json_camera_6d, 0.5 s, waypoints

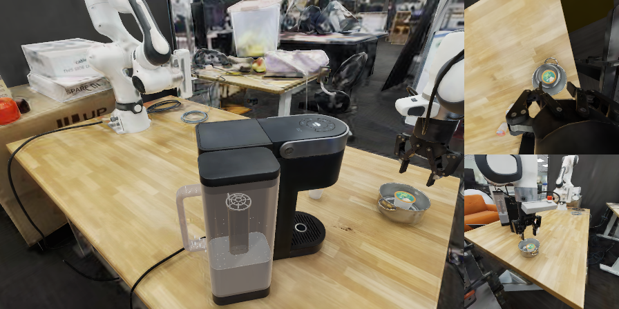R 478 57 674, 3 87 48, 46 42 -78, 66. Camera 515, -2 -87 -50
{"arm": {"position": [0.478, 0.057, 0.674], "rotation": [0.888, -0.249, 0.387, 0.459, 0.417, -0.784], "gripper": 0.066}}

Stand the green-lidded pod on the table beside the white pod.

{"arm": {"position": [0.477, 0.118, 0.717], "rotation": [0.880, -0.255, 0.400, 0.473, 0.426, -0.771], "gripper": 0.067}}
